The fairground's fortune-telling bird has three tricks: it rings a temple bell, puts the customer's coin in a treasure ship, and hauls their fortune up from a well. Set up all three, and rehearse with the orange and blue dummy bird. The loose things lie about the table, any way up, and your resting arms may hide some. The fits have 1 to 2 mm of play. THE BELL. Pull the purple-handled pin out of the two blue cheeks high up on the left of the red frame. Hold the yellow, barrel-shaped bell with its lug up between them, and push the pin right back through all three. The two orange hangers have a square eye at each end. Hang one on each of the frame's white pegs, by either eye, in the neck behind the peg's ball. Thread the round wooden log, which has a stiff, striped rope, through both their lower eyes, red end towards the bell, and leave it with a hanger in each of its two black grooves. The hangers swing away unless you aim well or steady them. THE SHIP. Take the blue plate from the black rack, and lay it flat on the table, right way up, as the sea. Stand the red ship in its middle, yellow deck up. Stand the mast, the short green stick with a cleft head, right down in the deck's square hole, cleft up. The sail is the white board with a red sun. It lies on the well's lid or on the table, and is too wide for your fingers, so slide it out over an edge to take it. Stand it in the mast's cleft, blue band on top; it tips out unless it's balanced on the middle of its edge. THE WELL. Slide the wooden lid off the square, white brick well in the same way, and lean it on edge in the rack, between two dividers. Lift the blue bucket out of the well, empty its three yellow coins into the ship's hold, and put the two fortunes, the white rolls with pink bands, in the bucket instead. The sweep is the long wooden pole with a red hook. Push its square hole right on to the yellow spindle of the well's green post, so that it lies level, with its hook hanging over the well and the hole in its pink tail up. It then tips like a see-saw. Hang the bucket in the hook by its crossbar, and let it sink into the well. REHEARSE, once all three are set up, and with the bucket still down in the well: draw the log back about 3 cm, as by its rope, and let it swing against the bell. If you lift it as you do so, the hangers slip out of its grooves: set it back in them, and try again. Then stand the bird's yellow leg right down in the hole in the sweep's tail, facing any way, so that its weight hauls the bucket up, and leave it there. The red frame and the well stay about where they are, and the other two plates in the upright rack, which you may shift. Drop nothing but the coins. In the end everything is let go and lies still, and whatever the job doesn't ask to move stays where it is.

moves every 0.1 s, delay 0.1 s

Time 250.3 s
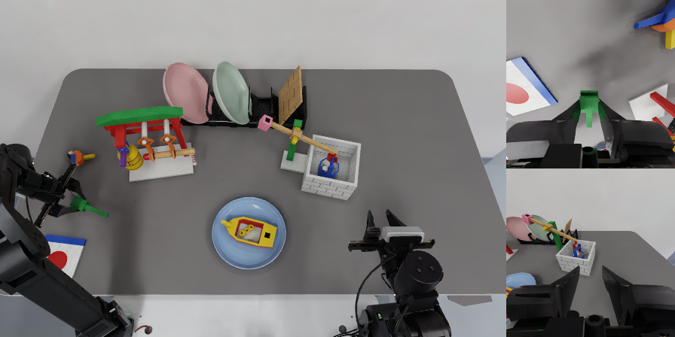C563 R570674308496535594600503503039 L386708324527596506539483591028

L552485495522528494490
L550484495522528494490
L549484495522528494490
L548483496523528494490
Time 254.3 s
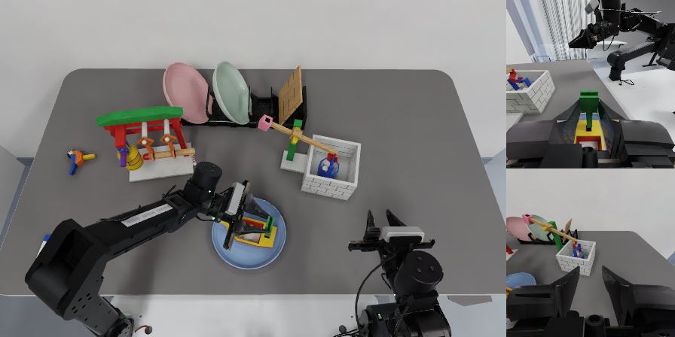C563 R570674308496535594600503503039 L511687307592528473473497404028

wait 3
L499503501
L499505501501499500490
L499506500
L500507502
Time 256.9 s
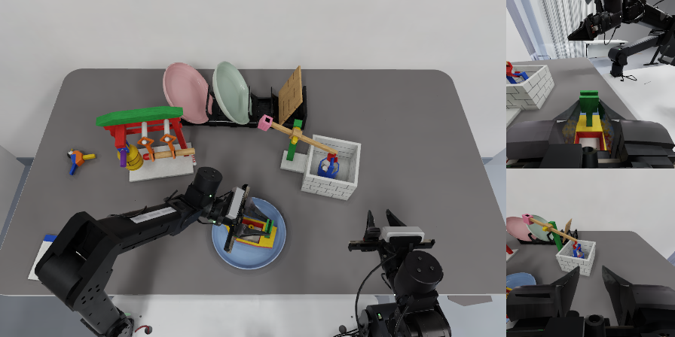C563 R570674308496535594600503503039 L511693307592529474473498404028

L500507500
L500505499
L500503499
L500503500
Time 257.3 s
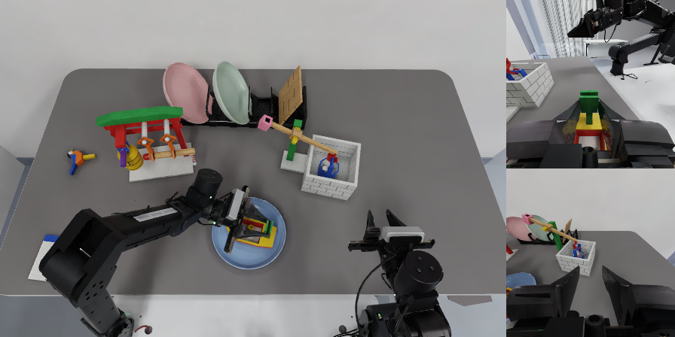C563 R570674308496535594600503503039 L511695307592529474473498404028

L500503500
hold
hold
hold
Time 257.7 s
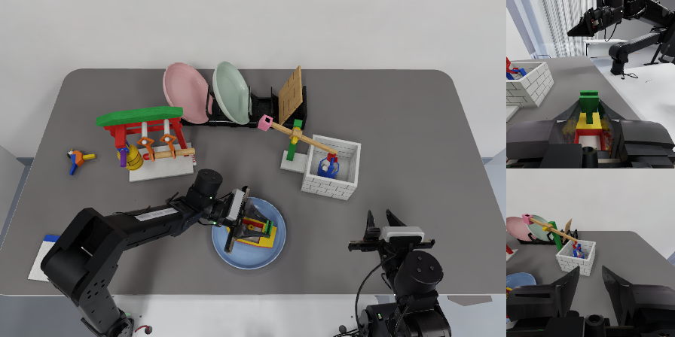C563 R570674308496535594600503503039 L511696307592529474473498404028

L500500499500500499520
L500500499500500499520
L500500499499500499516
hold
hold
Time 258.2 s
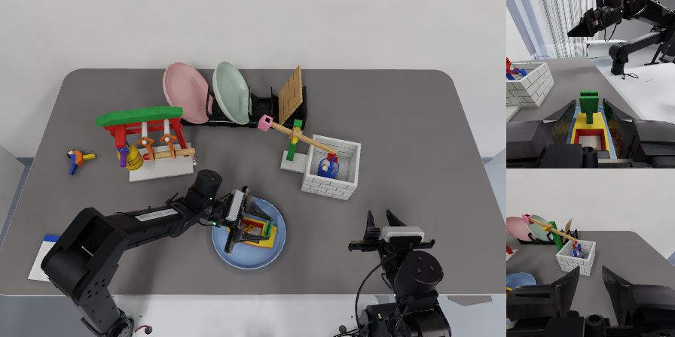C563 R570674308496535594600503503039 L511696307593528474474499404046

hold
hold
L496499501
L492497503
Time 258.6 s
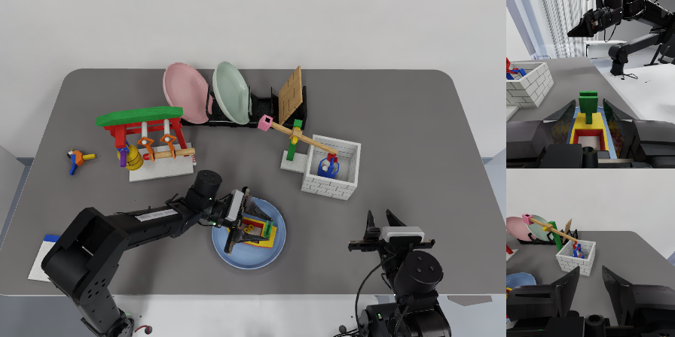C563 R570674308496535594600503503039 L511696307593527474473498404046

L488496503
L487496502
L488496502
L491497502
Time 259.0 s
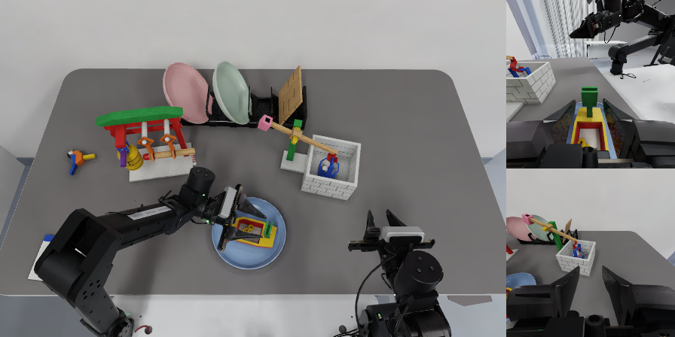C563 R570674308496535594600503503039 L507695308593527474474498403046

L493496501
L493496501
L493496501
L493497501
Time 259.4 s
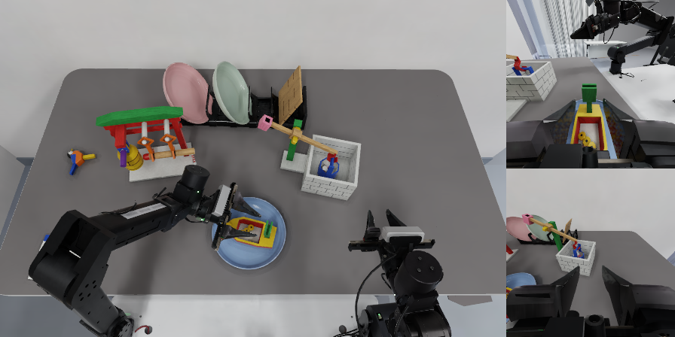C563 R570674308496535594600503503039 L504694309593527474474497403046

L495497501
L497498500
L499498500
L500498500
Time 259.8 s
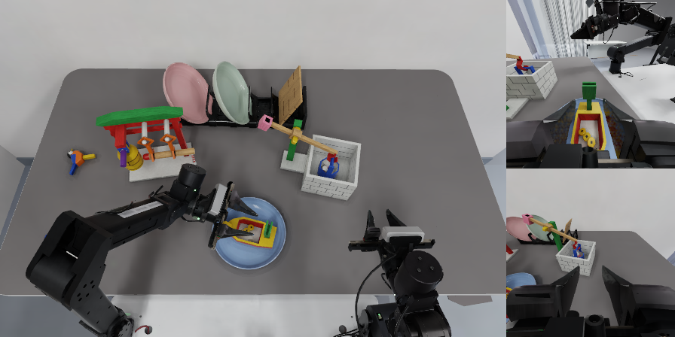C563 R570674308496535594600503503039 L502694309593527474474497404046

L500498500
L500498499
L500498499
hold
hold
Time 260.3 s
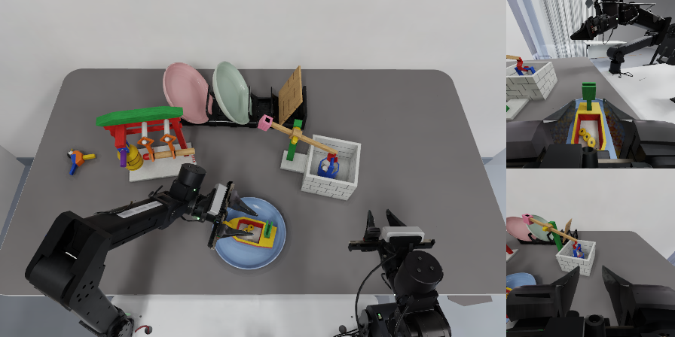C563 R570674308496535594600503503039 L502694309593527474474498404046

hold
L491500501500497503518
L482500503500493505518
L467504504500487510509
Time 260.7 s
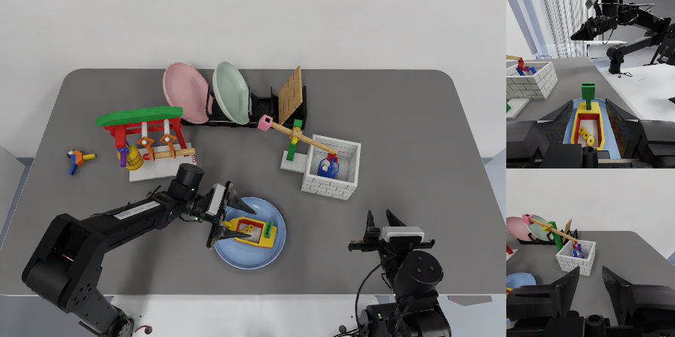C563 R570674308496535594600503503039 L500693309593528476475498403058

L458508503500484513500
L450512500499481516500
L445516497497480518500
L443520493495480519500
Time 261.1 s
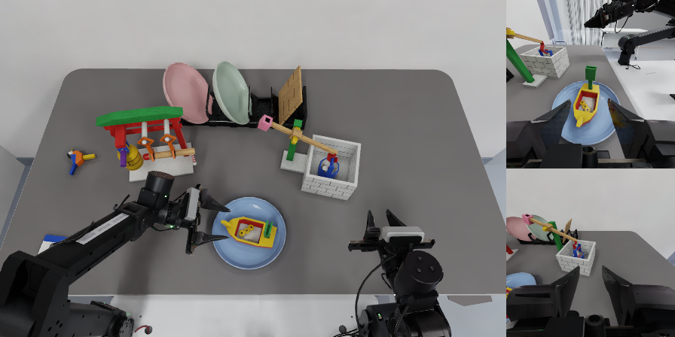C563 R570674308496535594600503503039 L483694309590542496497495400063

L443523489494480519500
L443524487492480519500
L444524487490480518500
L443522488488479517500
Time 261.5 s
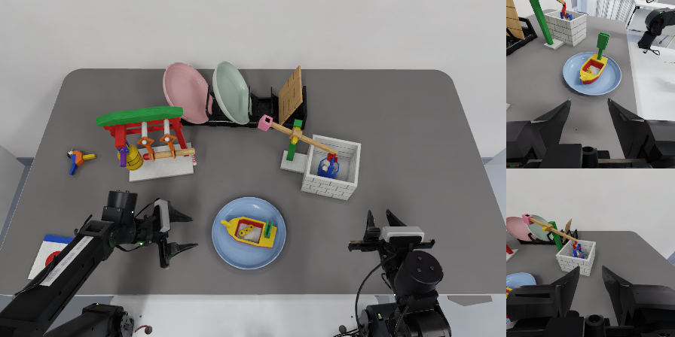C563 R570674308496535594600503503039 L461701306577562515526490404063

L443520489486478515500
L443515491486478514500
L442511492487477513500
L442505490490478513500
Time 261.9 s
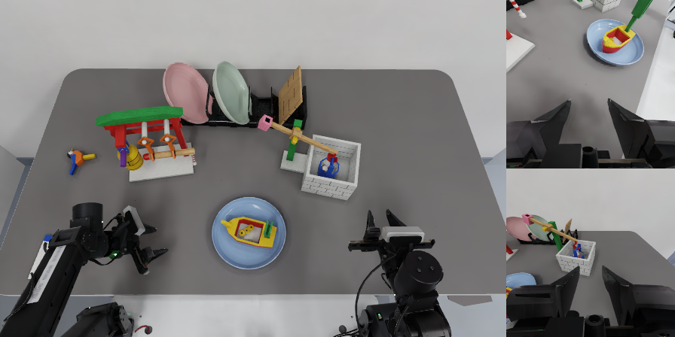C563 R570674308496535594600503503039 L438707302559577524556482419063

L443503487491478513500
L445501480493479514500
L445501475494480516500
L447500471493482515500
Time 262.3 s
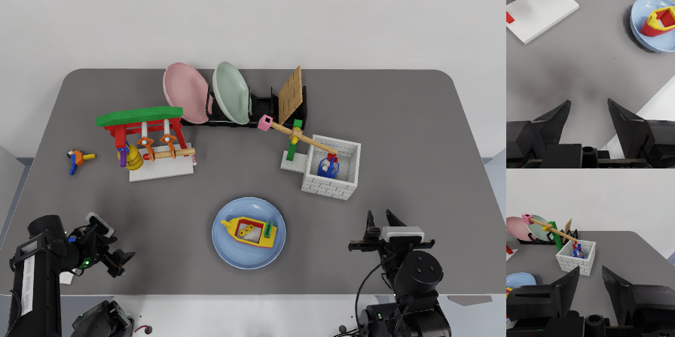C563 R570674308496535594600503503039 L416707297536588531581488443063

L447500471492483514500
L447500473492484511500
L446499475493484509500
L446501477494486505500
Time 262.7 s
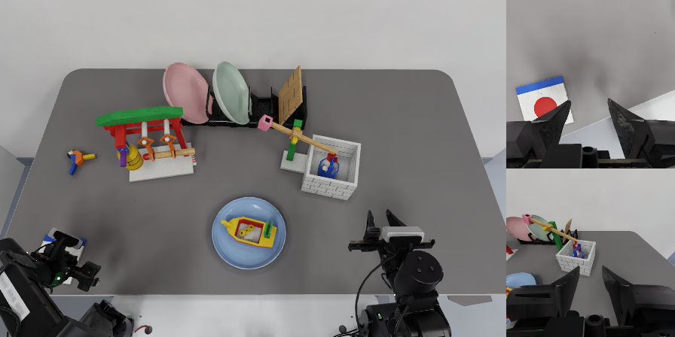C563 R570674308496535594600503503039 L395707287513595529594497466063

L446502479494487503500
L452507482495490502500
L459511485496492501500
L472515488497495500500
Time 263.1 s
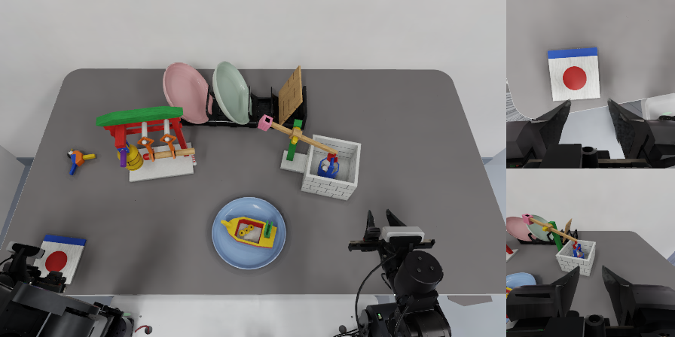C563 R570674308496535594600503503039 L375709279506597525599498483063

L481517491498497501500
L491515495
L497514497
L500508498
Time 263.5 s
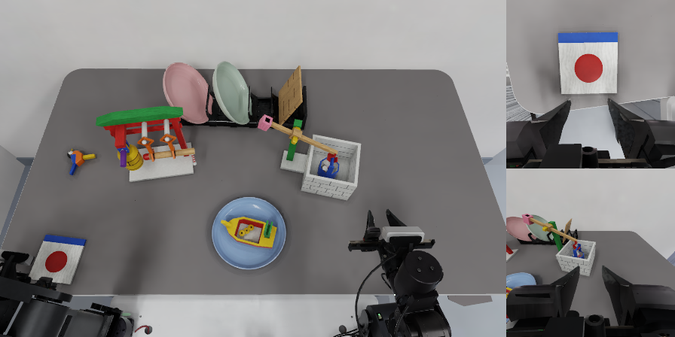C563 R570674308496535594600503503039 L368714276505597524599498487063

L500504498
L501502498
L502501498
L502501498
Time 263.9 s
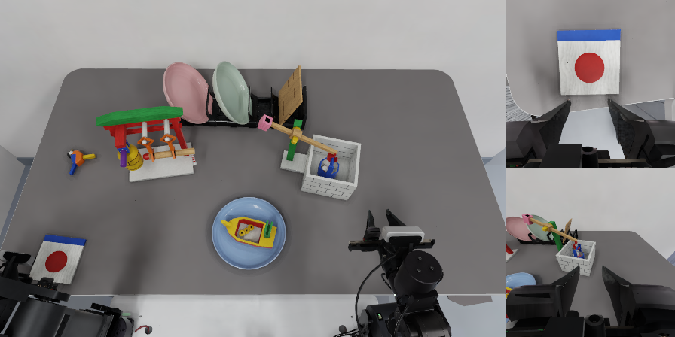C563 R570674308496535594600503503039 L368716276504597524599499487063

L502501498
L502501498
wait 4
L500503500
L500507500
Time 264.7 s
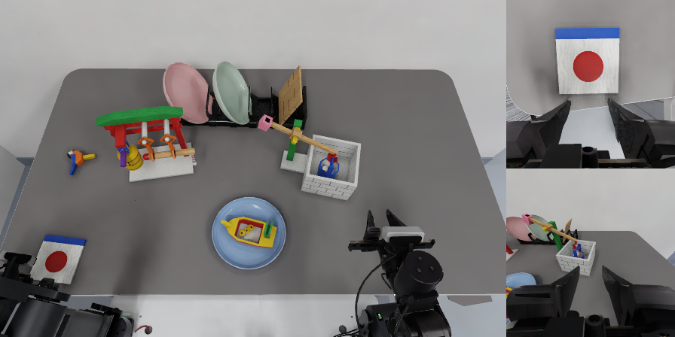C563 R570674308496535594600503503039 L369716276505597523599498487063

L499510501
L498510501
L498507503500499500500
L499504505
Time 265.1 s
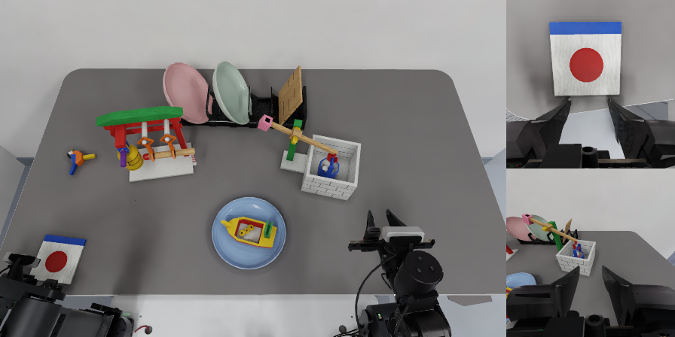C563 R570674308496535594600503503039 L369719276506597523599497487063

L502503510501494501500
L505502515501490501500
L508502521502485500500
L510503524502481499500
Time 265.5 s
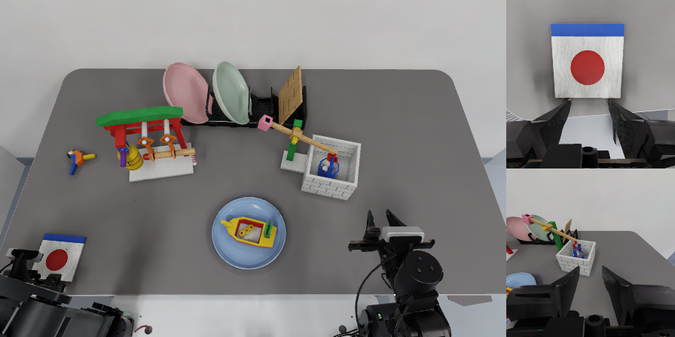C563 R570674308496535594600503503039 L370719279502598522600499494063

L507503526502483499500
L504502527502487499500
L500502530502492499500
L497503532501496499500
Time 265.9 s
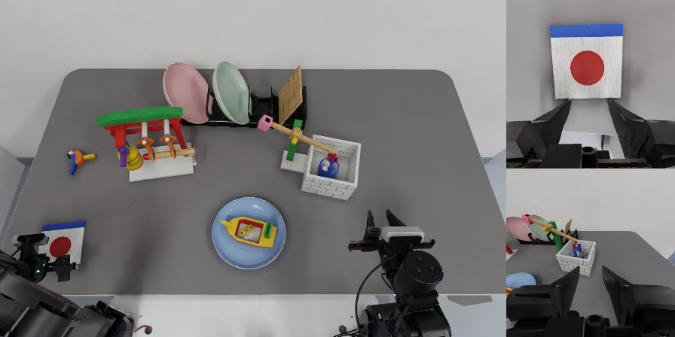C563 R570674308496535594600503503039 L372719288499598522599498511063

L496502531501495500500
L496502530502492501500
L499502528502486501500
L500502526501482501500
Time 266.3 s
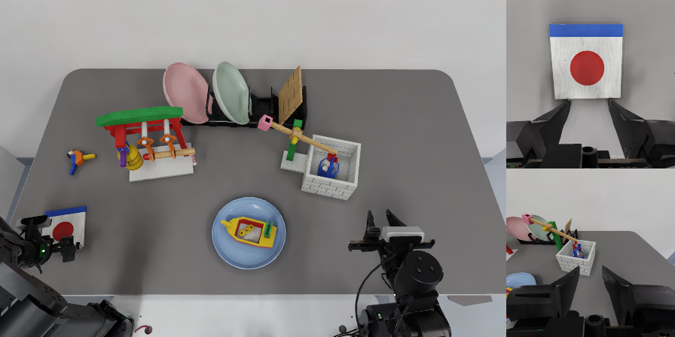C563 R570674308496535594600503503039 L372720298499597522598497518063

L501502525501479501500
L501502525501478501500
L499503525501477501500
L497503525501477501500
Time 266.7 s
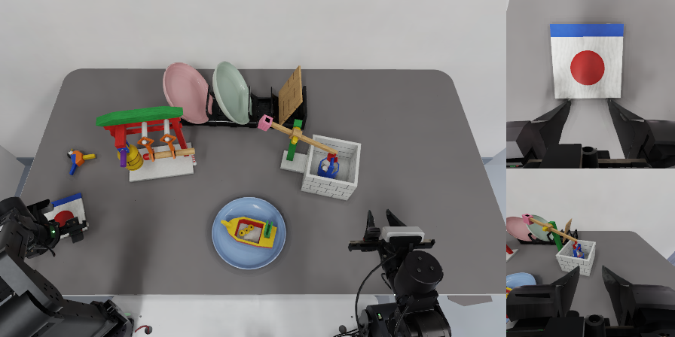C563 R570674308496535594600503503039 L373720307493598521592498540063

L495502525501477501500
L494503524501477501500
L493503523500477501500
L500500500500500500500
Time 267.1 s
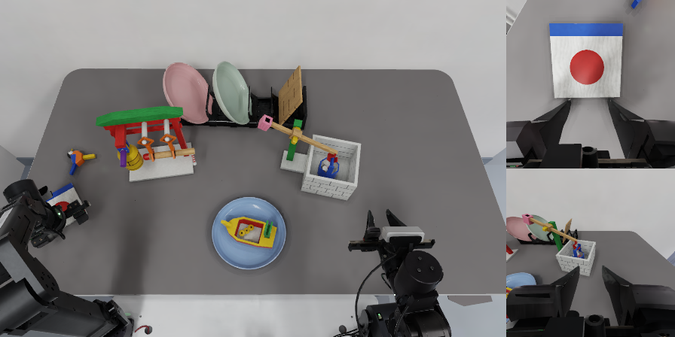C563 R570674308496535594600503503039 L373720314489598519579497561063

L500500500500500500500
L501501495
L499501497
hold
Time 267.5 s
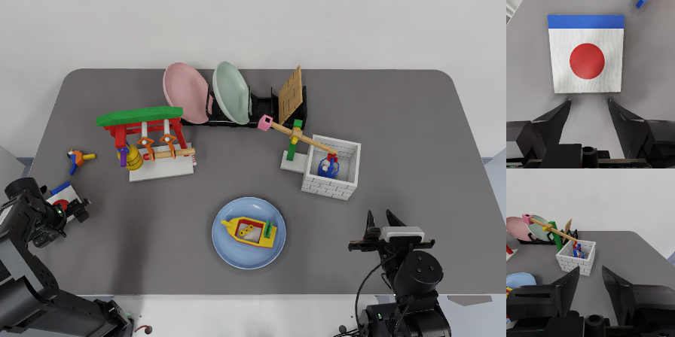C563 R570674308496535594600503503039 L374720314490598517578497563063

L498501500
L498501500
L496500502501499502500
L494500504501499503500
L492500506501498503500
L492499508501498503500
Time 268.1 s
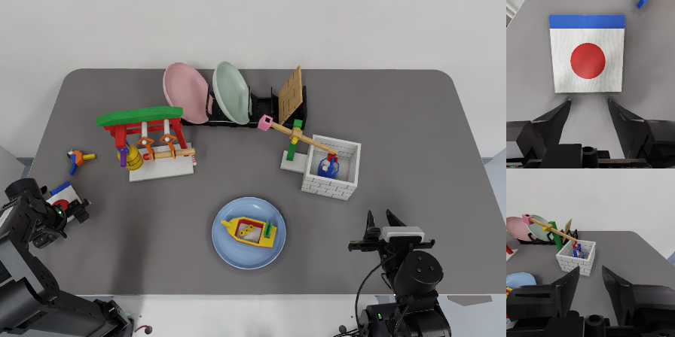C563 R570674308496535594600503503039 L373720314489598518578497563063

L492499509501497503500
L493499508501497503500
L494499508501496503500
L494500509501494502500
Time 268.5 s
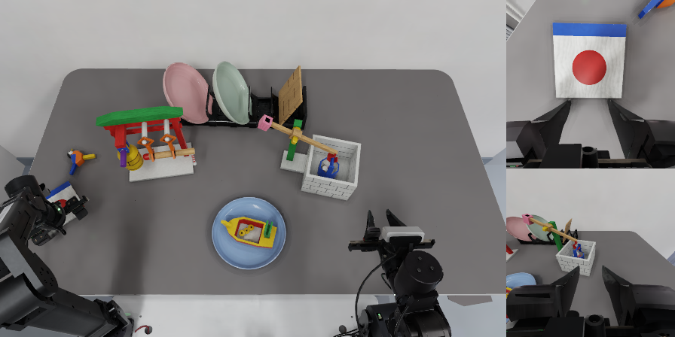C563 R570674308496535594600503503039 L372720316487598518576498565063

L494500510501493502500
L495500509501493502500
L495500509501492502500
L495500510501492501500
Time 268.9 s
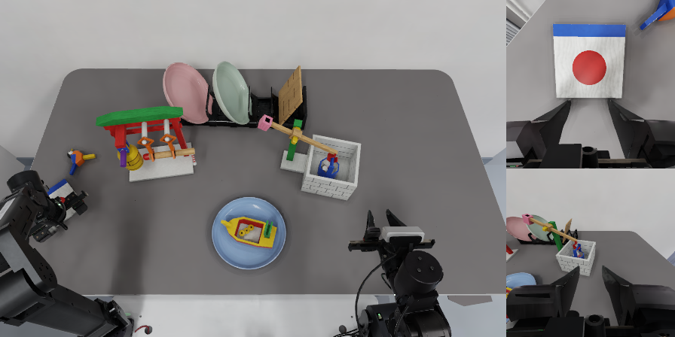C563 R570674308496535594600503503039 L371720318485597517571499570063

L495500510501492501500
L495500509500492501500
L495499508500492501500
L495500508500492501500
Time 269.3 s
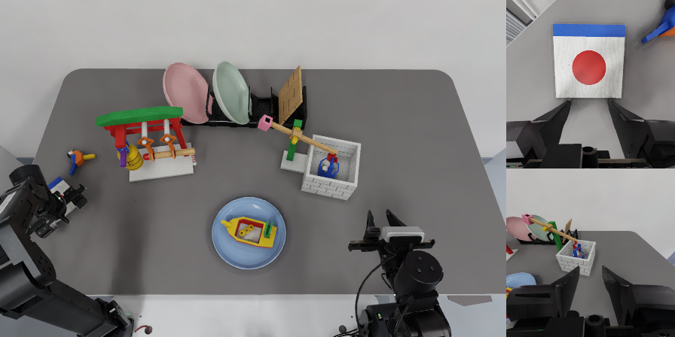C563 R570674308496535594600503503039 L370720321483597516564498577063

L495500508500491501500
L494500507500492502500
L494500507500492502500
L494500507500492501500
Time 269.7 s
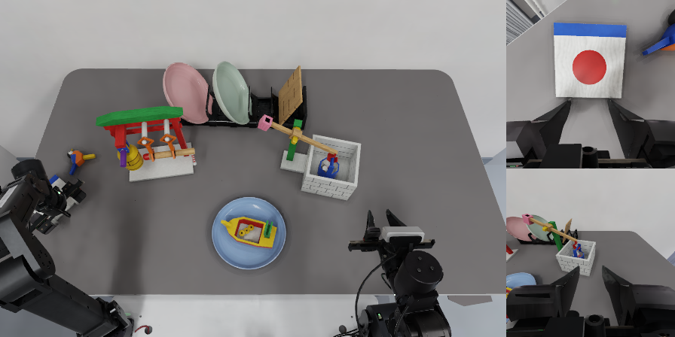C563 R570674308496535594600503503039 L369720324482597515557498582063

L494500508500491501500
L495500507500492501500
L494500506500492502500
L493500507500492502500
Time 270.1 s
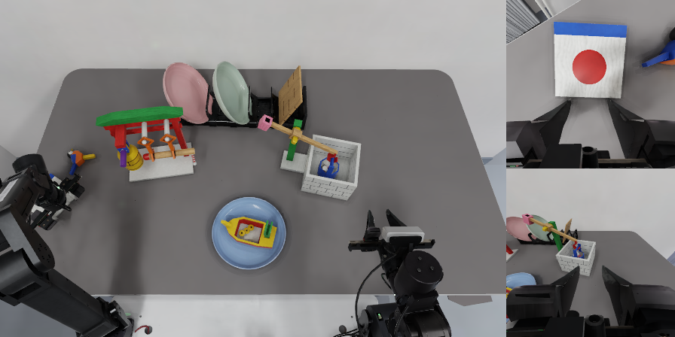C563 R570674308496535594600503503039 L368720326481597513548498587063

L493500507500492502500
L493500506500492501500
L493500506499492501500
L493500506499492501500
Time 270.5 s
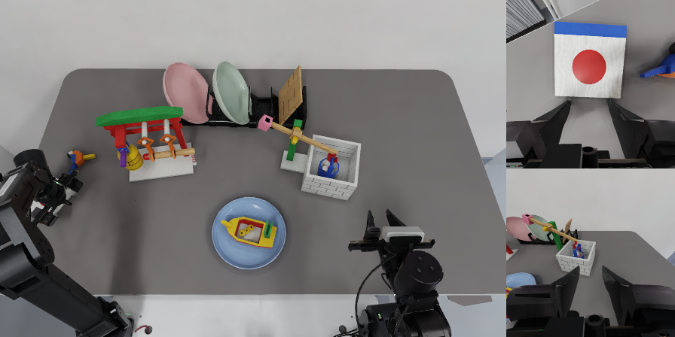C563 R570674308496535594600503503039 L366720329480597511540498591063

L493500506499491502500
L493500505500492502500
L492500505500492502500
L492500505499492501500
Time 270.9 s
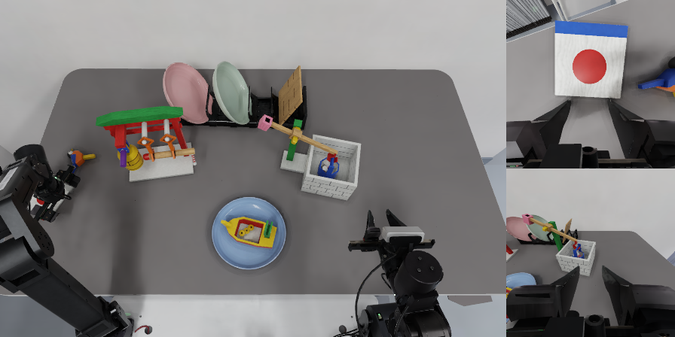C563 R570674308496535594600503503039 L365720331479597509532498595063

L491500505499492501500
L492500504499492502500
L492500504499492502500
L491500504499491502500
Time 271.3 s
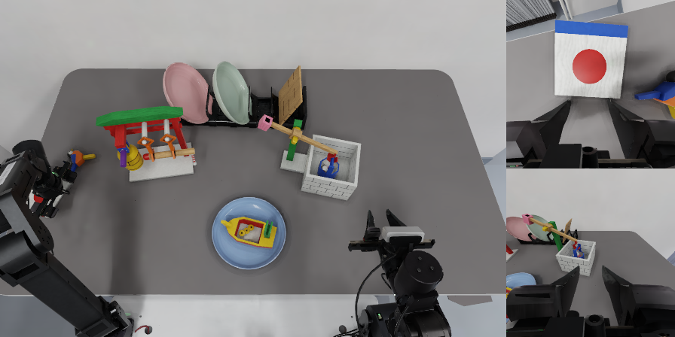C563 R570674308496535594600503503039 L363720333478597507523498597063

L491500504500491502500
L491500504500492502500
L491500504499492501500
L490500503499492501500
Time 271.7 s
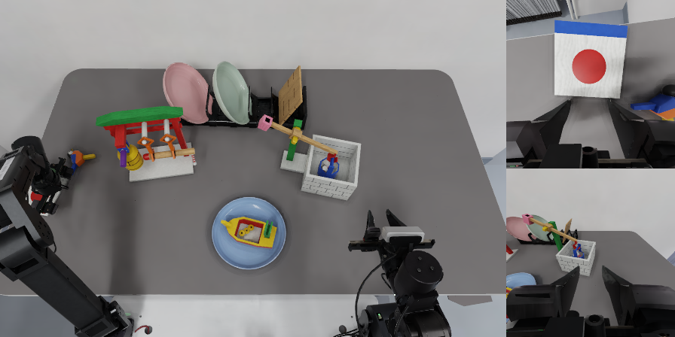C563 R570674308496535594600503503039 L361720335478597505514498599063

L490500502499492502500
L490500502499493502500
L490500501499494502500
L489500500499496502500
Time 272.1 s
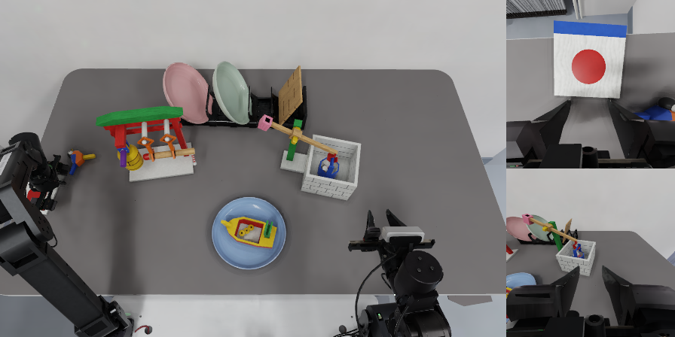C563 R570674308496535594600503503039 L359720336477597504506498600063

L489500500499496502500
L490500500499497502500
L490500499
L489499499
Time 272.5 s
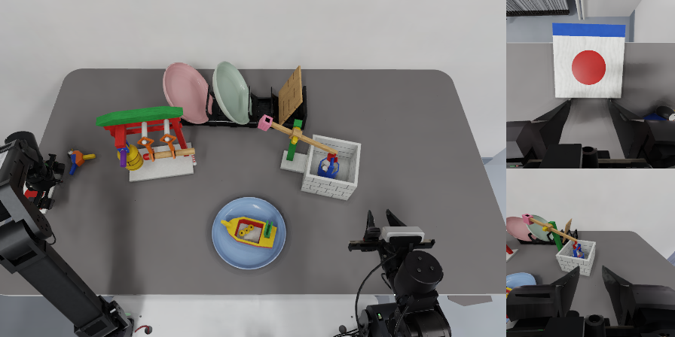C563 R570674308496535594600503503039 L356720337477597503502497600063

L491500499
L494500499
L496500499
L496500499
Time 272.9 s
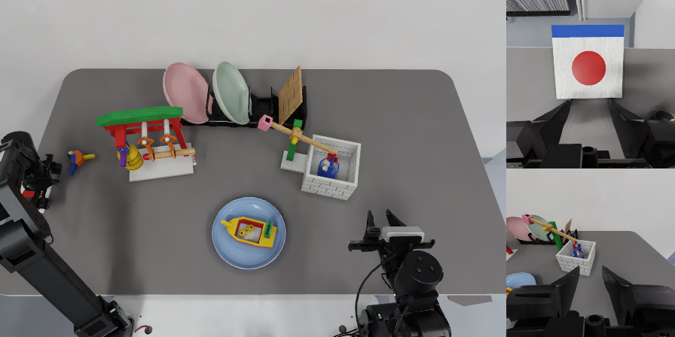C563 R570674308496535594600503503039 L355720336477597503502498600063

L496500499
L496500499
L497500499
hold
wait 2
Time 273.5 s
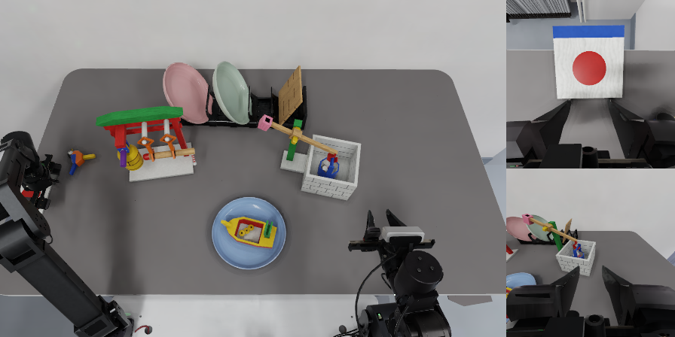C563 R570674308496535594600503503039 L354720336476597502502498600063

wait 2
L499500500
L497500500
L496500500
L495499500
L497498500
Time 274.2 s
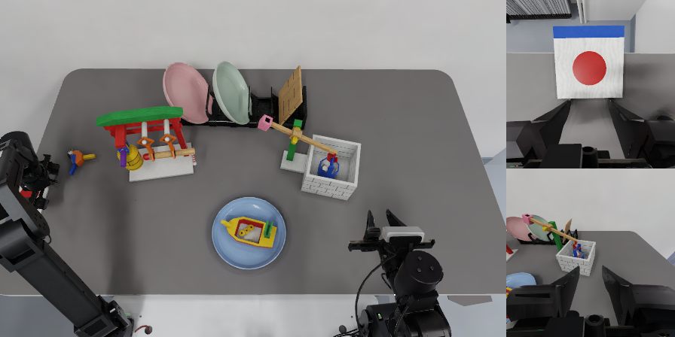C563 R570674308496535594600503503039 L352719336475597502501499600063

L500497500
L503489500
L504482500501500499500
L500473497503502496471
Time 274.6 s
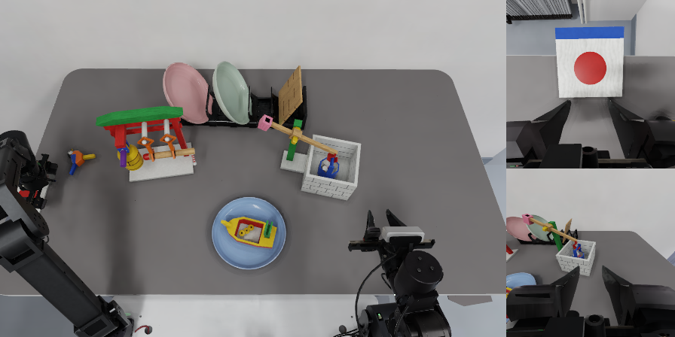C563 R570674308496535594600503503039 L352717336476597501501499600063

L497470494506504493471
L492473490509507489484
L490477489511509487500
L489483491513512485500
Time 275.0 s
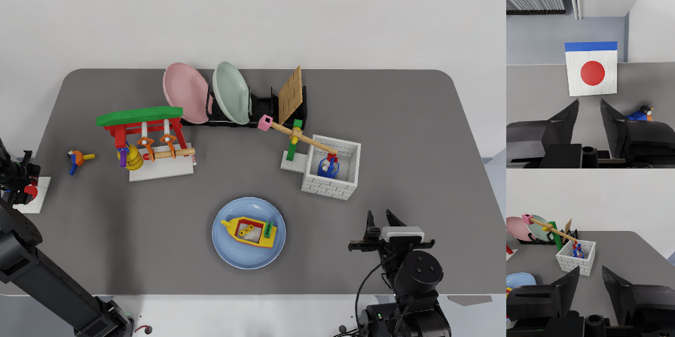C563 R570674308496535594600503503039 L348707333484598510505491599035

L490487493513514485500
L491494496514515486500
L492500497513515486500
L491502497515515486500
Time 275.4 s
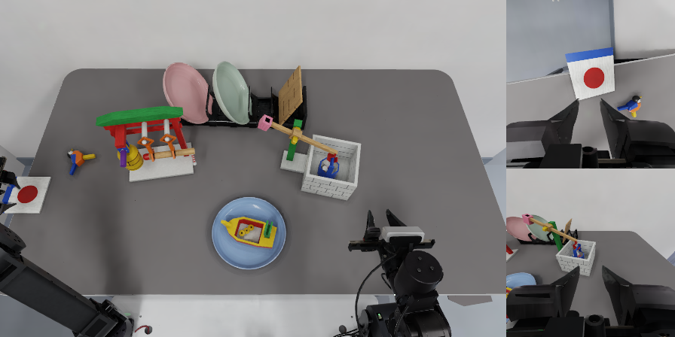C563 R570674308496535594600503503039 L342704328503596527516473595035

L491501496516514487500
L491500493517513489500
L491499493519512490500
L490497493521510491500
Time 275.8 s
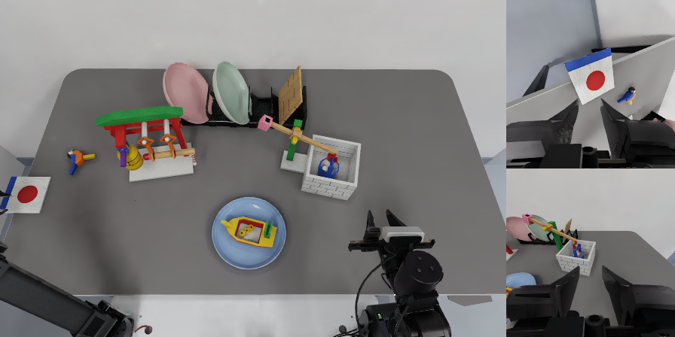C563 R570674308496535594600503503039 L336706325522588542524454585035

L491495493522508492500
L492494494524506494500
L492494496525504495500
L491498498525501495500
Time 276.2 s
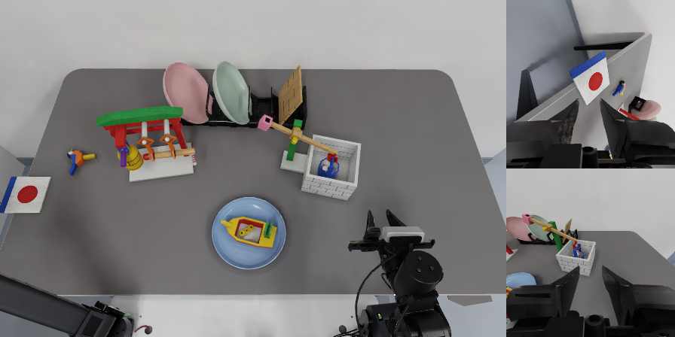C563 R570674308496535594600503503039 L330707320531573561526432569035

L491501499524499494500
L490505501524497494500
L489507502524496494500
L489509503523495494500
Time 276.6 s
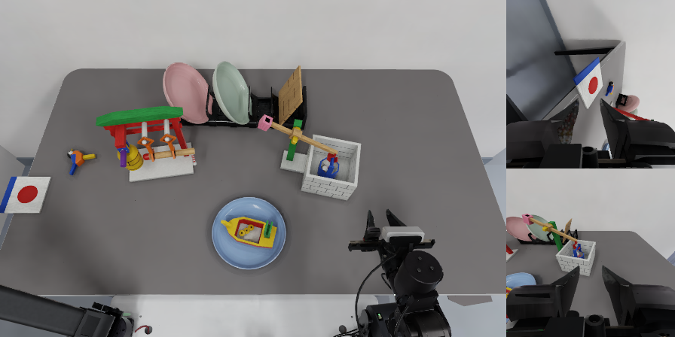C563 R570674308496535594600503503039 L326710318533552578519415549035

L491508503520495495500
L493506503517495496500
L495504504514495496500
L496502505511496497500
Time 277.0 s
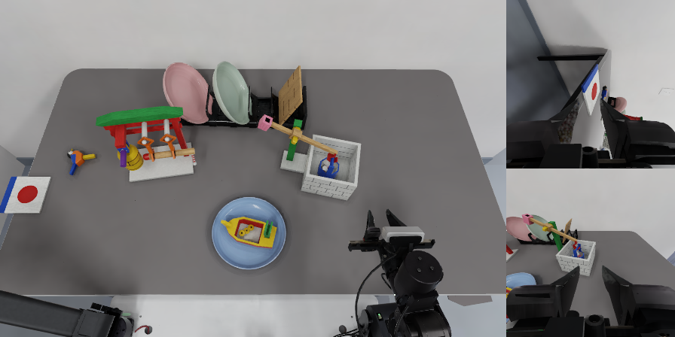C563 R570674308496535594600503503039 L323716317531534589512406532035

L496501504510497497500
L497501504509497497500
L498500503508497497500
L498498505507497498500
